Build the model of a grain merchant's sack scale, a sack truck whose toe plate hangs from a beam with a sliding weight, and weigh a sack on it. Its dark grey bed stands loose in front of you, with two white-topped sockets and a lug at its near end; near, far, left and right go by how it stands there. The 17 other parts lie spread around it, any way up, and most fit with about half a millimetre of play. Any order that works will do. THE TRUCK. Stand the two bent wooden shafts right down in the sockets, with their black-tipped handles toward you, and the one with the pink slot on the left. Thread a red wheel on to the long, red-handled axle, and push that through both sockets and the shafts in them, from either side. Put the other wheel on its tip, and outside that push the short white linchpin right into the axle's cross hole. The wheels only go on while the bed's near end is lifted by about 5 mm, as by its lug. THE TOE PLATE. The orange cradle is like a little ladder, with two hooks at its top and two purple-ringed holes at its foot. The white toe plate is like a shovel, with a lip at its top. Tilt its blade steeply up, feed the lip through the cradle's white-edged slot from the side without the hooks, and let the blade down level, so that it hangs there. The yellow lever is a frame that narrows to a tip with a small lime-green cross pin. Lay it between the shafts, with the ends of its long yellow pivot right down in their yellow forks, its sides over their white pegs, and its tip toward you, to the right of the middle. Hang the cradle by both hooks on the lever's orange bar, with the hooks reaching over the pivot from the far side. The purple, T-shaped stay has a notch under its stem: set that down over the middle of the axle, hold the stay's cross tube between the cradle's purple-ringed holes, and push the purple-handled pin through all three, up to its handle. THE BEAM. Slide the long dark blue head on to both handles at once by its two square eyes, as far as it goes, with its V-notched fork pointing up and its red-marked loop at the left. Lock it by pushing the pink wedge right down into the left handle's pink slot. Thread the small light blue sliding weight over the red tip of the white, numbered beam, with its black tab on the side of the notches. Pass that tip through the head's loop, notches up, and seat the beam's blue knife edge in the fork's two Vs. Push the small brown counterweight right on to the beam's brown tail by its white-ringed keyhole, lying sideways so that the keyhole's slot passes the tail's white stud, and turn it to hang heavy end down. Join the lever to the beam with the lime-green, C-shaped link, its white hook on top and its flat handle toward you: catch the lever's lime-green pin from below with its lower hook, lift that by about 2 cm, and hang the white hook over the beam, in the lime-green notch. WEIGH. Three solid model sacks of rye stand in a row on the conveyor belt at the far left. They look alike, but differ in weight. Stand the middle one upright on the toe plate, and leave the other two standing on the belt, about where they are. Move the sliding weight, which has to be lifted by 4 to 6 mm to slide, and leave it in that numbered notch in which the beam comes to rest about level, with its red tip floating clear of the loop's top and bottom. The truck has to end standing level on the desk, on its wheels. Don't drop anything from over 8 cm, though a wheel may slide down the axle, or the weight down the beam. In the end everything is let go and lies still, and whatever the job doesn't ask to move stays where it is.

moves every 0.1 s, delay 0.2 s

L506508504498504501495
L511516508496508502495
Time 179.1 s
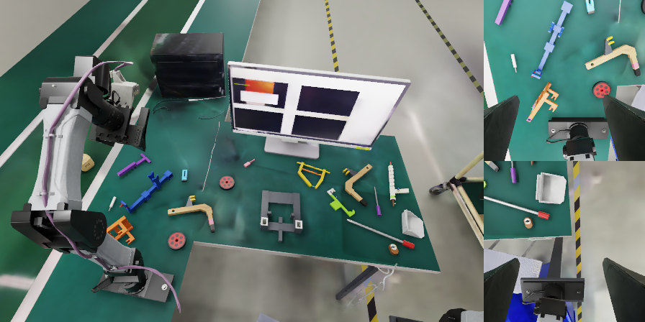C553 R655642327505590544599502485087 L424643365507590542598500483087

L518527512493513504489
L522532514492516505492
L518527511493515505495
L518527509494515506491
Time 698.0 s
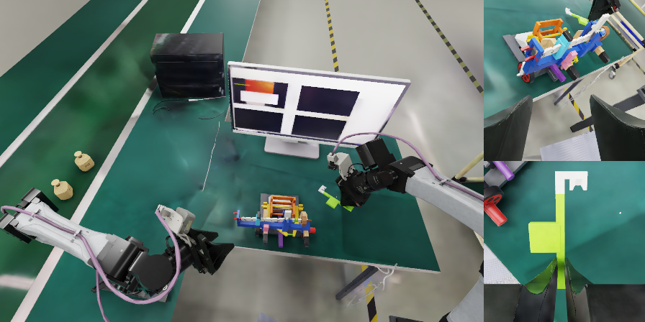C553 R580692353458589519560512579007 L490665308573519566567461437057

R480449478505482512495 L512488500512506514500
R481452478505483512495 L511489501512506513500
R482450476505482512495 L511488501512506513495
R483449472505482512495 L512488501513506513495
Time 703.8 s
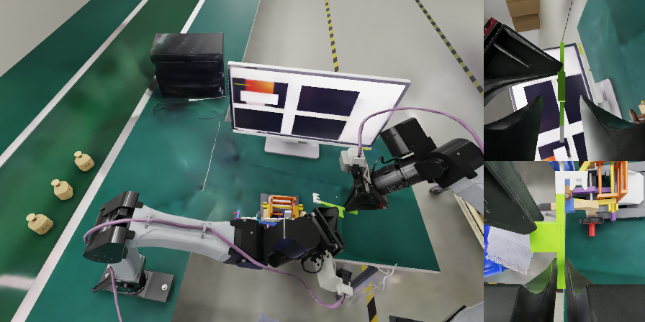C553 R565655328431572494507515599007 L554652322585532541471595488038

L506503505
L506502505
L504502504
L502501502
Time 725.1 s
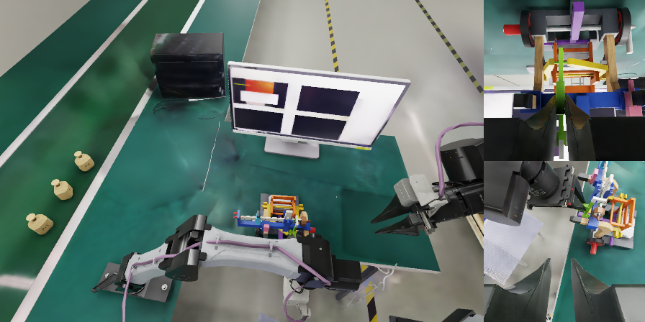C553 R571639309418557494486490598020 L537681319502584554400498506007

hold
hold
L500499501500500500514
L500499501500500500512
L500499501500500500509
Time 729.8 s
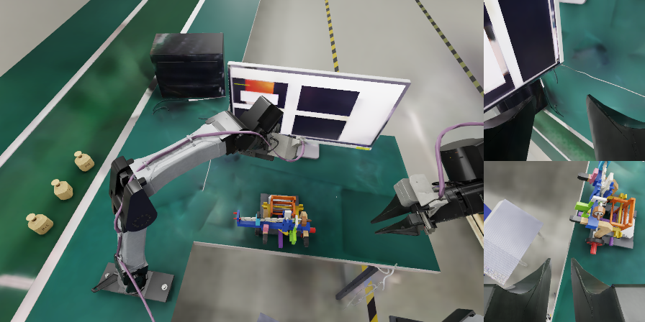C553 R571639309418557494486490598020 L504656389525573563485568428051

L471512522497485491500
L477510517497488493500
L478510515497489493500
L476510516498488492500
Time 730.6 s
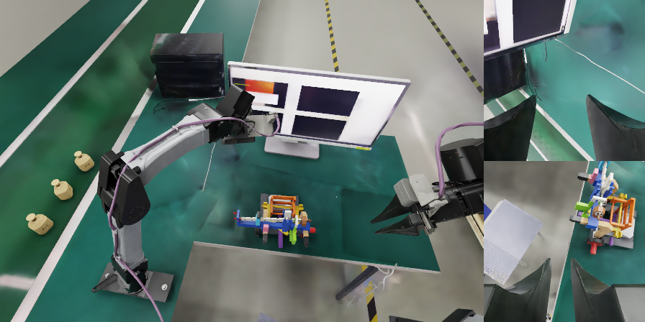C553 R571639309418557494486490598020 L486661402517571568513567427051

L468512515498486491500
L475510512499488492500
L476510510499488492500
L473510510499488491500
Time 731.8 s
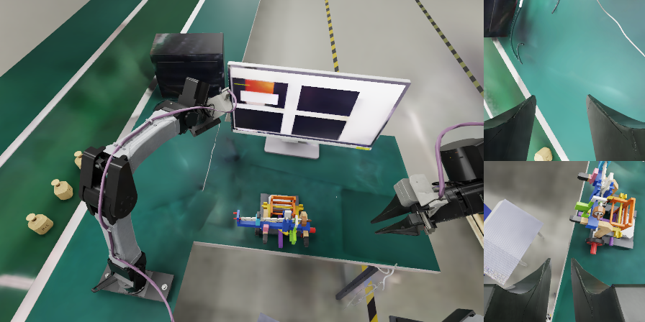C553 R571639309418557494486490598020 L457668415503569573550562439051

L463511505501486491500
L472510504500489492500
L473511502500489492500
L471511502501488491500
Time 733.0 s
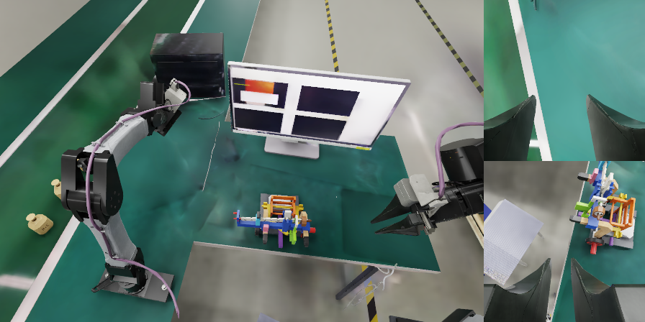C553 R571639309418557494486490598020 L421675418486565575580552470051

L464511494503487491500
L473510495502489492500
L475511493502489492500
L472511492503488492500
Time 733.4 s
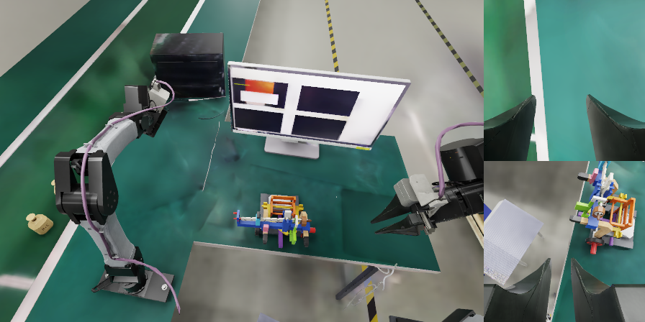C553 R571639309418557494486490598020 L410677416480564574586547482051

L465511490504486491500
L473510492503489492500
L475510490503490492500
L473510489504489492500
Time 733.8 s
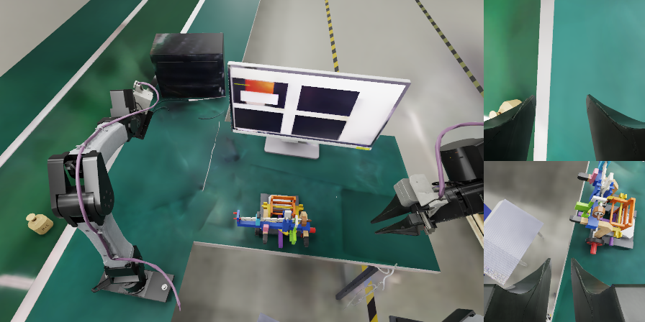C553 R571639309418557494486490598020 L399679414474563573590543496051

L466511486505487492500
L475510489504489493500
L477511487503489492500
L474511486504489492500
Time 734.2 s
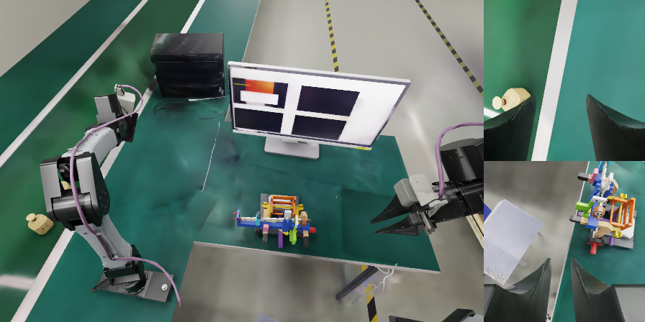C553 R571639309418557494486490598020 L388681410468561572592538509051

L467511483506487492500
L476509486504489493500
L479510485504490493500
L476510483505489493500
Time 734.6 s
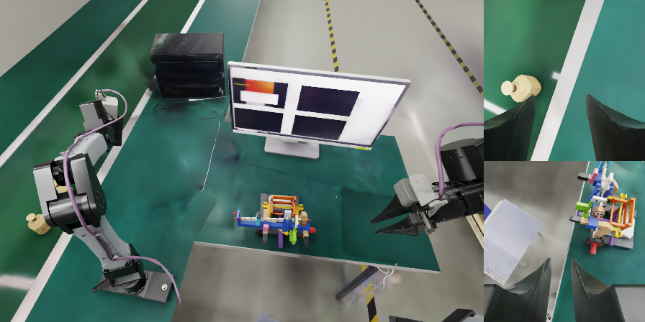C553 R571639309418557494486490598020 L378683405461560570592532523051

L470512478506487492500
L478511483505489493500
L480510483505490493500
L478510481506489493500
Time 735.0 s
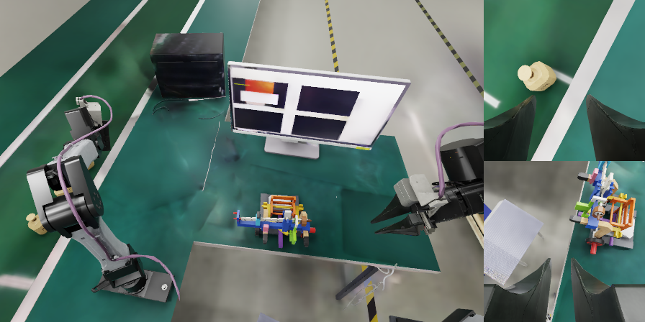C553 R571639309418557494486490598020 L369685399455558568589527536051

L472511476507487492500
L480510482505490493500
L483510481506490493500
L481509479507489494500
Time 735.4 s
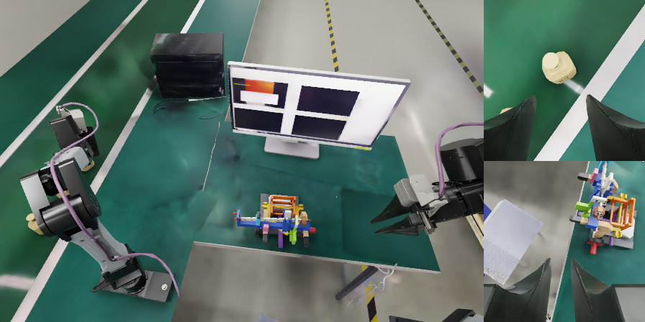C553 R571639309418557494486490598020 L360687392449557565585520549051

L476511472507487493500
L483510480505490494500
L485510480506490494500
L486509480507490495500
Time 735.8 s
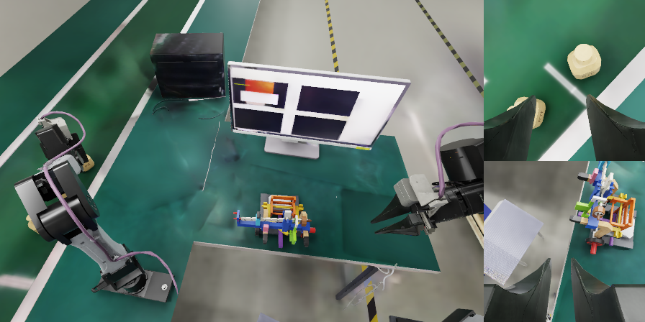C553 R571639309418557494486490598020 L352689384443555561579514560051

L485509477507490495500
L487509480506491495500
L493508488504494495500
L495507491504495496500
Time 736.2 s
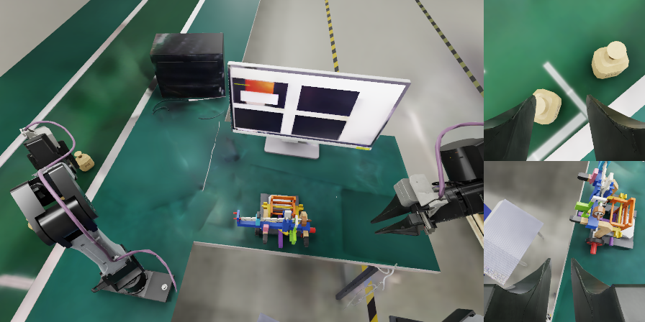C553 R571639309418557494486490598020 L346690378438553558572508569051

L496506492504496496500
L496507491503496496500
L497506493503496497500
L498506494503497497500
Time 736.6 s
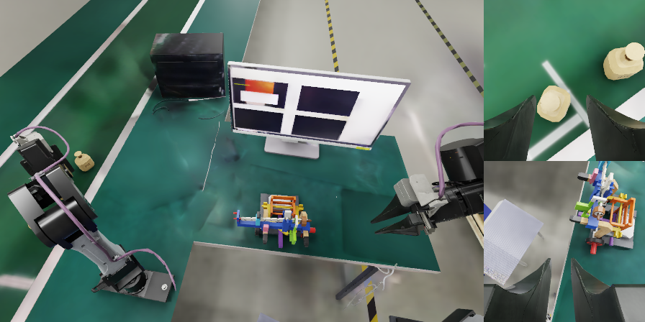C553 R571639309418557494486490598020 L344691374436552556568505573051

L498506494503497497500
L497506493503497497500
L498506495503497497500
L500506498502498498500
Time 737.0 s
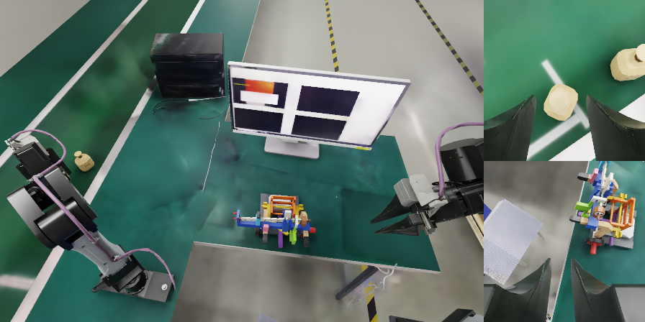C553 R571639309418557494486490598020 L342691372435552555566503575051

L501505500
L502505500
L502505500
L502505501
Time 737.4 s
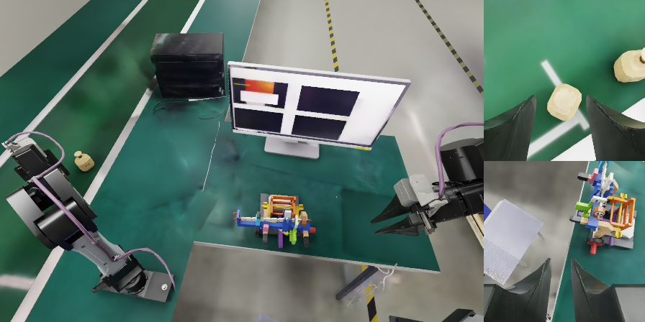C553 R571639309418557494486490598020 L342692371434551555565502576051

L501505501
L501505501
L501505501
L501505500
L501504500
L501504500
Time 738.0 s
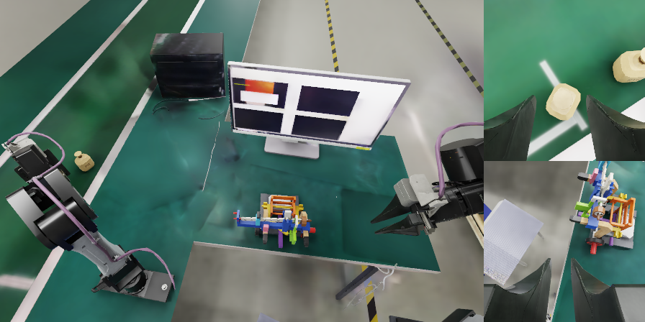C553 R571639309418557494486490598020 L342692371434551555565501576051

L500503501
L500503501
L500502501
L500502501
L500502500
L500502500
L500502500
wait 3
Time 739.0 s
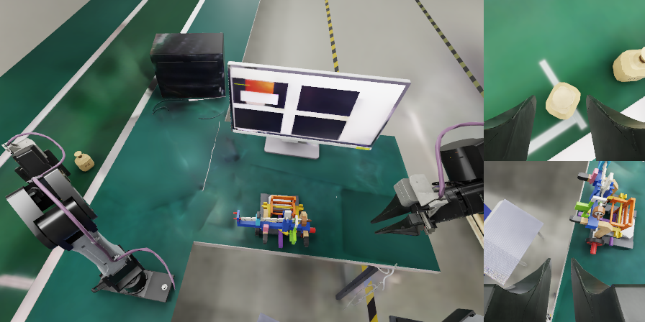C553 R571639309418557494486490598020 L342692371434552555564501576051

hold
L499506502
L499513503
L500518502
L501520500499500498500
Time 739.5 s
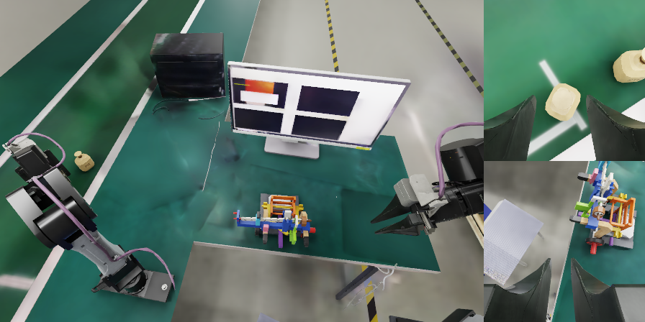C553 R571639309418557494486490598020 L341693372434551555564501576051

L501516500
L501512500
L500511500
L501509500
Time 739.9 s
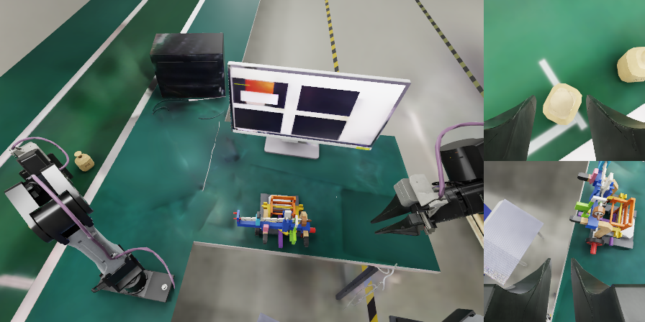C553 R571639309418557494486490598020 L341698372434552555565501576051

L501510500
L500510500
L500509500
L501508499
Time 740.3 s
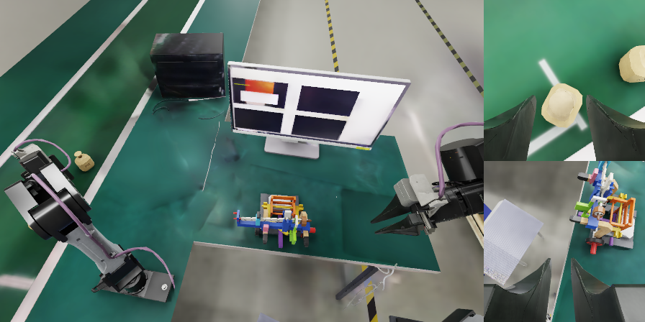C553 R571639309418557494486490598020 L341701373434552555565501576051

L502505499
L501503499
L501502499
L501502499
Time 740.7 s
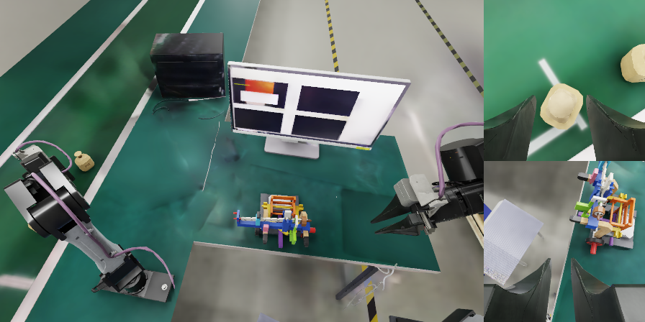C553 R571639309418557494486490598020 L341702373435552555565501576051

L501502499
L502502499
hold
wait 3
L500499500500500500460
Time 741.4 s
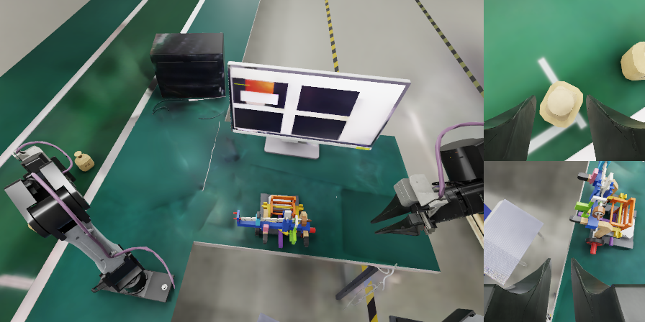C553 R571639309418557494486490598020 L341703373435553555565500576051

L500499500500500500460
L499499500500500500467
L500499500500500500476
L500499501500500500476
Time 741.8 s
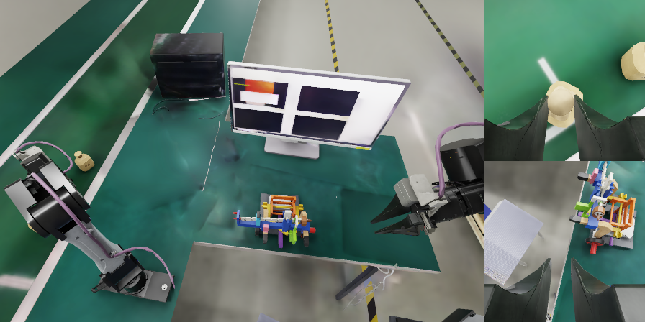C553 R571639309418557494486490598020 L341703373435553555564500576025

L500499501500500500476
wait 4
L500488500
L500477500
L513468503499506500490
L523459507499513502490
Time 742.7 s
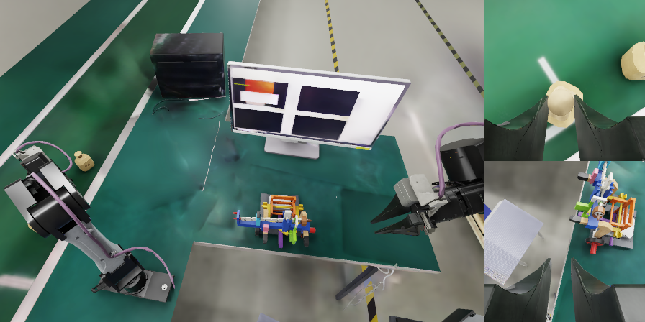C553 R571639309418557494486490598020 L342703372436555554564500576025

L532458513500519504490
L537459518502524507490
L527463517504520508490
L531472512502521507490
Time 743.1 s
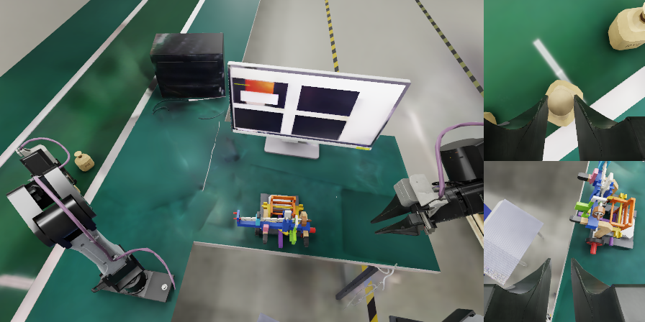C553 R571639309418557494486490598020 L350700370446563556572500570025

L536479508500523505490
L532480507500520505490
L533476511503522506490
L536475514503524507490
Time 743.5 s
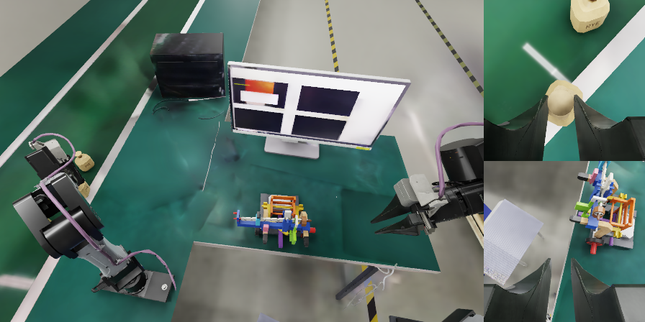C553 R571639309418557494486490598020 L362697371460565564585501553025

L531478512503520506490
L533478515504522506490
L536478516504523506490
L531479514504520506490
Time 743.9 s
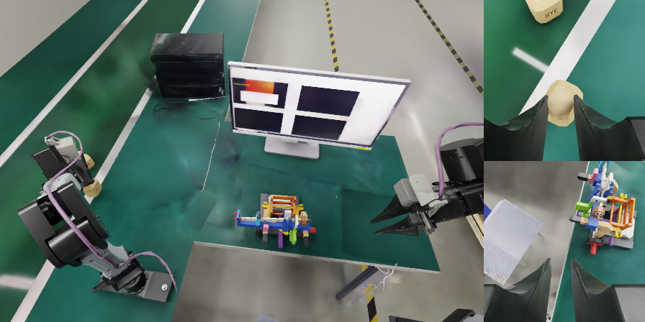C553 R571639309418557494486490598020 L371695373472565570593501536025

L533478518505521505490
L535477520505523505490
L530477519505520505490
L530471524507521506490
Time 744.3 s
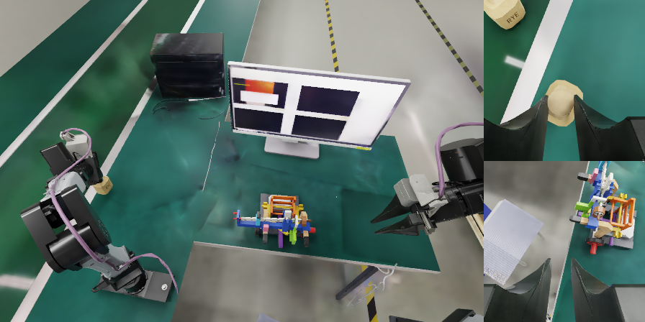C553 R571639309418557494486490598020 L382695375487568573598500517025

L530467527508522506490
L527466527509520506490
L528465531510521505490
L531468532509521504490
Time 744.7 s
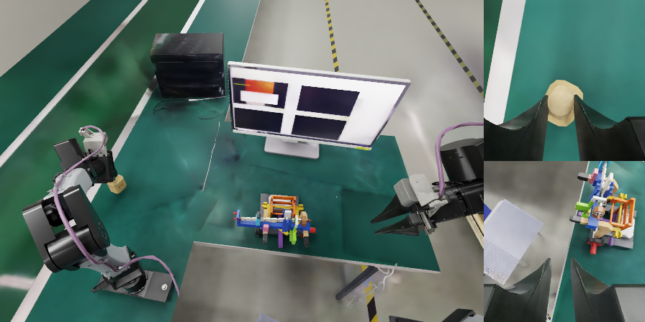C553 R571639309418557494486490598020 L392694378502568573600499498025

L530471531508520504490
L532473531507521503490
L534474531507521503490
L534474532508521503490
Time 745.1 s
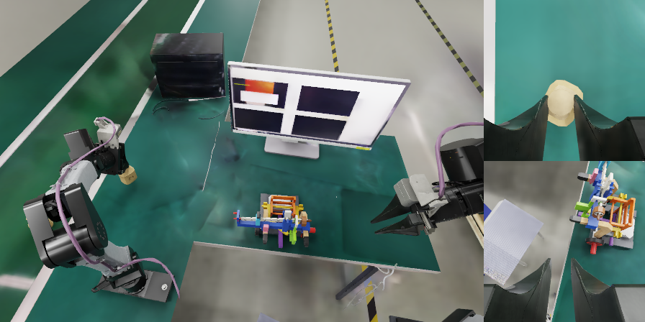C553 R571639309418557494486490598020 L401691384515567573598499481025

L537474531508521502490
L539474530508521502490
L540474529508521501490
L542475527508521501490
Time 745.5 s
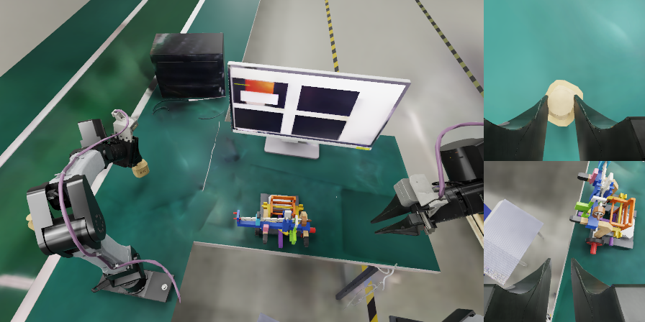C553 R571639309418557494486490598020 L412689391528567568593499463025

L543475526508521501490
L544475524508521500490
L546475522508521500490
L547476521509521499490
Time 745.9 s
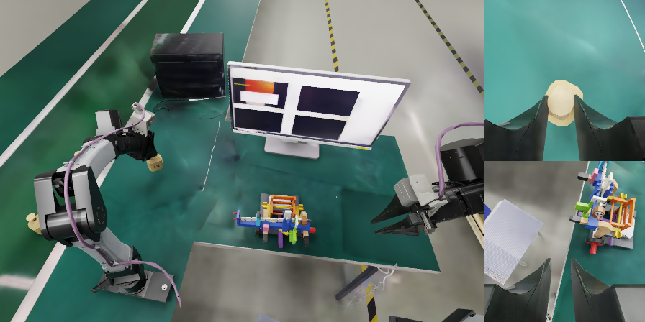C553 R571639309418557494486490598020 L423688396540567563585498448025

L548476520509521499490
L534478516508515499490
L535478513508515499490
L539478512508517498490
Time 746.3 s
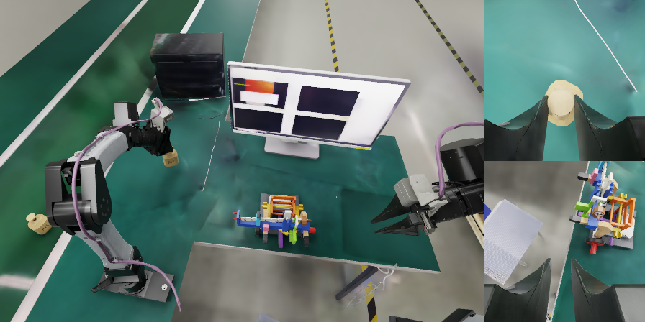C553 R571639309418557494486490598020 L438687400552566554573498432025

L547477513508520498490
L538478511508516497490
L538478510508516497490
L541478508508516497490
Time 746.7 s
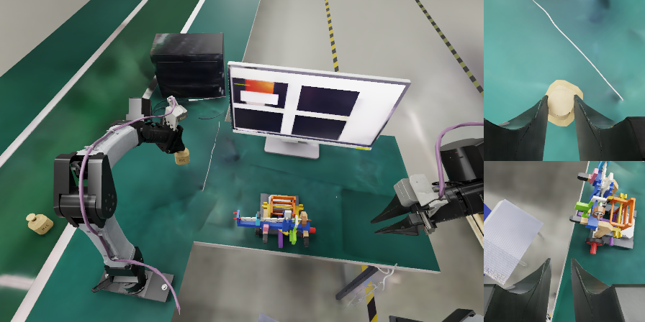C553 R571639309418557494486490598020 L449686402559566546563497423025

L549478508508519497490
L539478506508516497490
L539479505508516496490
L541479504508516496490
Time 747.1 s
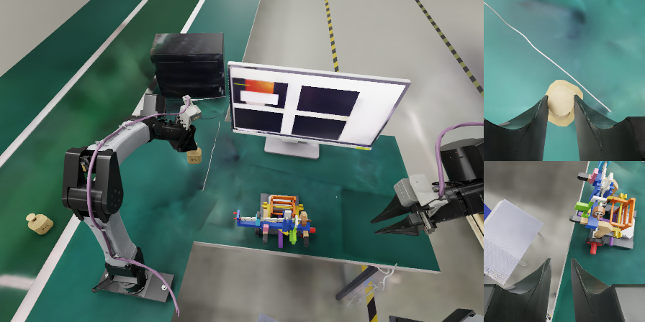C553 R571639309418557494486490598020 L460686402566565537552497415025

L549479502508519495490
L540479501507516495490
L539479499507516495490
L542479499507516495490
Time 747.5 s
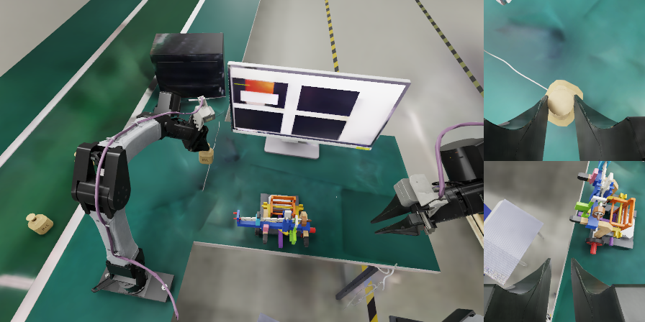C553 R571639309418557494486490598020 L471686401571564528540496408025

L549479497508518494490
L540480497507515494490
L539480494506515494490
L541480493506516494490
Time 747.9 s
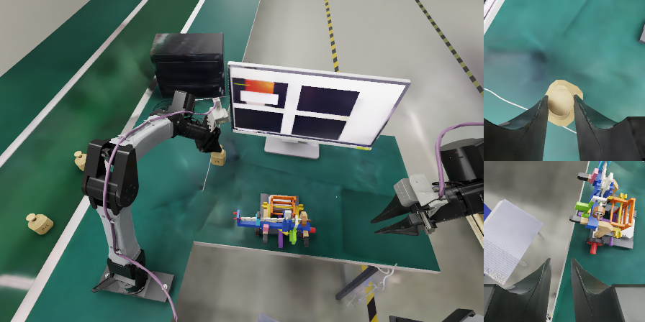C553 R571639309418557494486490598020 L482686399575563519528496404025

L548480492507518494490
L540480493506515494490
L539480491506515493490
L540480489506516493490
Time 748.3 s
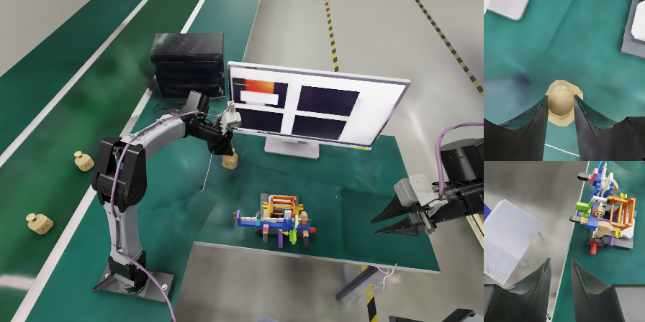C553 R571639309418557494486490598020 L493686396577563510516496401025

L546481486506518492490
L538481488505515492490
L538481486505515492490
L539480484505516492490
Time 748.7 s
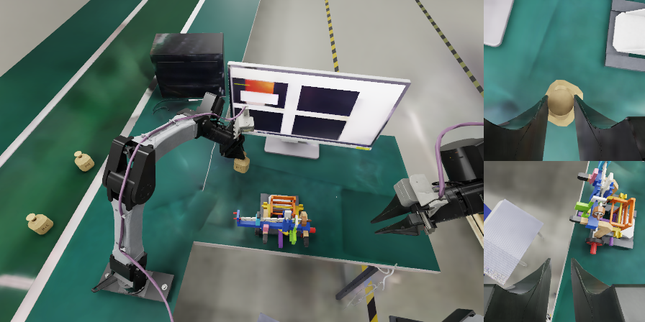C553 R571639309418557494486490598020 L503687392579561500503496400025

L545480481505517492490
L537481484505515492490
L536481482504515492490
L537482480504515491490
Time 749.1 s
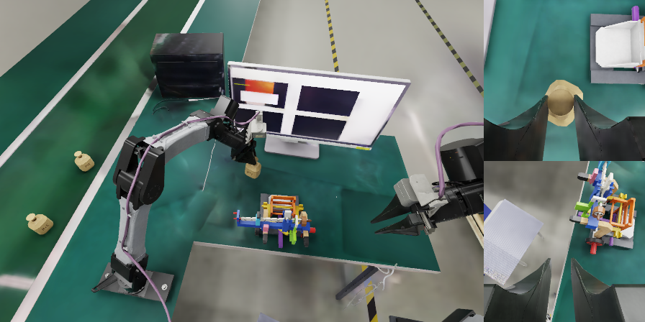C553 R571639309418557494486490598020 L511687387579561492493495400025

L542481478504517491490
L535481480504514491490
L534482478504514490490
L533484476503514490490
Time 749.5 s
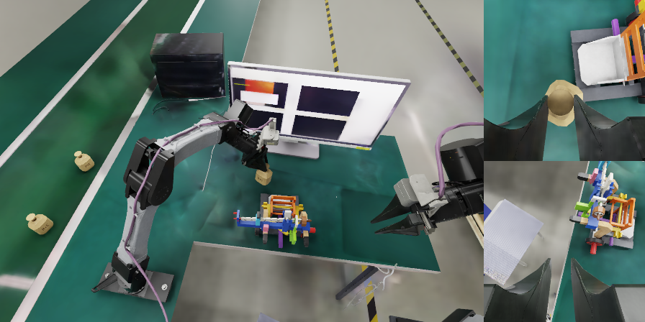C553 R571639309418557494486490598020 L522688380578559480480495402025

L532486477503514491490
L528492476503512491490
L521494478503510491490
L513496481502507492490
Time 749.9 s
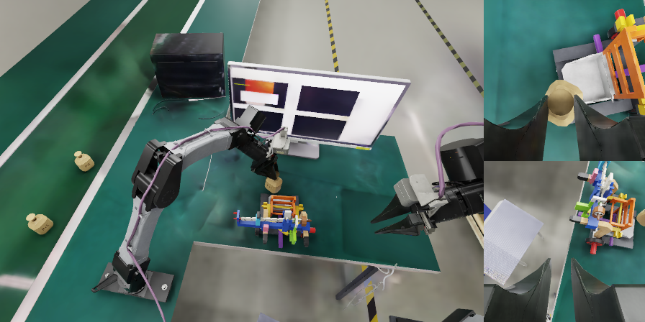C553 R571639309418557494486490598020 L528689374577558474472495404025

L507496481500506495490
L506490483501505494490
L507485486502505493490
L506484486502504493490
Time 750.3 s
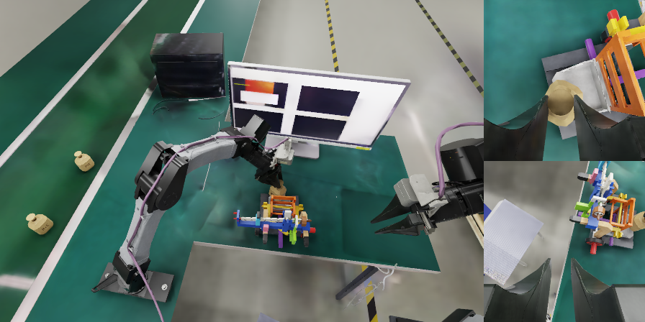C553 R571639309418557494486490598020 L531694370577557471468496405025

L506482486502504493490
L505484485502504494490
L505485484501504495490
L506486483501504495490
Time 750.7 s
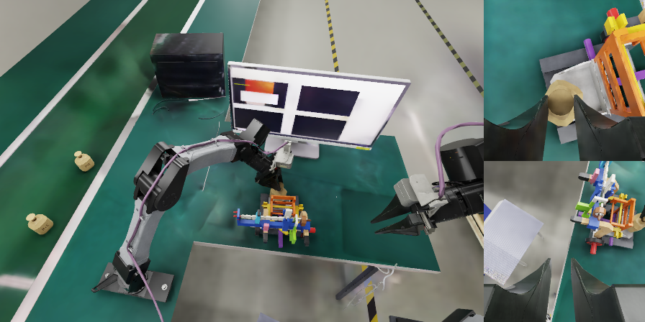C553 R571639309418557494486490598020 L531696369578556472467498406025

L506486484500504496490
L506486484500504496490
L505486486500504496490
L505486486499504496490
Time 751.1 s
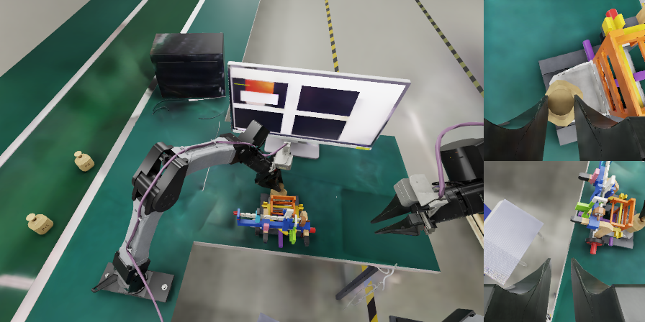C553 R571639309418557494486490598020 L531696368579555472467499406025

L505486486499504496490
L505486486499504496490
L505487488499503497490
L503488492500502497490
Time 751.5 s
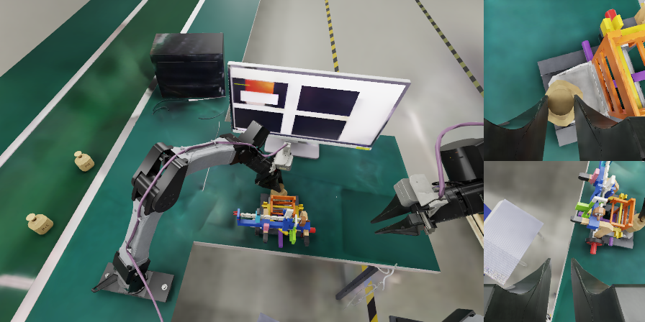C553 R571639309418557494486490598020 L531696366578555471466499406025

L501489498501501497490
L500489503502500497490
L500490505502500497490
L500492505
